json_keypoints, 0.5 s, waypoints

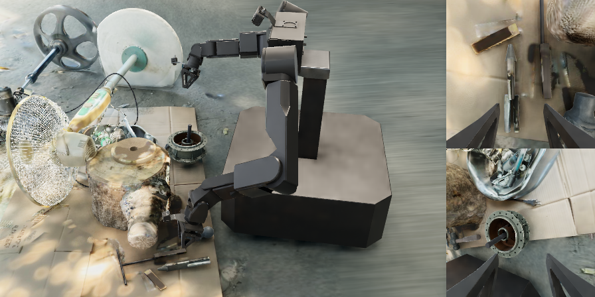R 568 -344 304, 27 48 -84, 1 -87 -49, 54. L 390 482 154, 33 17 -93, 41 -91 -2, 50. Base. Camera 46 1691 1386, 14 -81 -56, -99 -17 0
{"right": {"points": [536.1, -400.9, 404.3, 567.8, -311.3, 322.2, 568.3, -376.0, 285.5]}, "left": {"points": [350.4, 461.0, 264.8, 404.6, 449.4, 152.7, 376.0, 513.8, 154.3]}, "base": [0.0, 0.0, 0.000]}

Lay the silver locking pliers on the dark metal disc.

{"right": {"points": [536.2, -401.1, 404.2, 568.0, -310.9, 322.5, 568.4, -376.4, 285.1]}, "left": {"points": [356.9, 483.5, 199.2, 409.0, 472.9, 86.1, 379.7, 536.3, 88.3]}, "base": [0.0, 0.0, -0.001]}
